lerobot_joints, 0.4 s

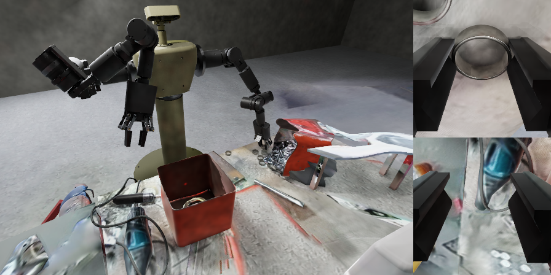R joints 9 84 32 -77 61 136 -136, 450 -280 387, 27 -36 -89, -11 91 -40, 37. L joints -110 -60 146 -117 -29 122 13, 312 471 21, -10 35 -93, -96 -29 -1, 33. Camera 1097 -350 821, -73 39 -56, 47 88 0
{"right_j1.pos": 8.6, "right_j2.pos": 83.7, "right_j3.pos": 31.5, "right_j4.pos": -76.9, "right_j5.pos": 60.7, "right_j6.pos": 135.6, "right_j7.pos": -136.3, "right_grip.pos": 48, "left_j1.pos": -109.5, "left_j2.pos": -60.1, "left_j3.pos": 145.7, "left_j4.pos": -117.2, "left_j5.pos": -28.6, "left_j6.pos": 122.0, "left_j7.pos": 12.6, "left_grip.pos": 42}

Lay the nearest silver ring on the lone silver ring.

{"right_j1.pos": 8.6, "right_j2.pos": 83.7, "right_j3.pos": 31.5, "right_j4.pos": -76.9, "right_j5.pos": 60.7, "right_j6.pos": 135.6, "right_j7.pos": -136.3, "right_grip.pos": 50, "left_j1.pos": -110.4, "left_j2.pos": -60.1, "left_j3.pos": 145.2, "left_j4.pos": -118.6, "left_j5.pos": -29.8, "left_j6.pos": 123.9, "left_j7.pos": 12.2, "left_grip.pos": 35}
